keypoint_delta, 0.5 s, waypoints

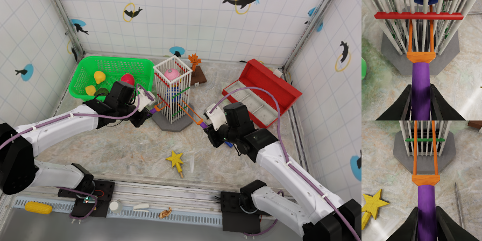R 118 673 374, -45 72 53, 76 0 65, 18. L -114 698 456, 52 74 43, 64 0 -77, 18. Camera 829, 2 85 52, 100 -2 0

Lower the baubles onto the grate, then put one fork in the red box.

R562511476518507508490506486 L502534504494493519516493492
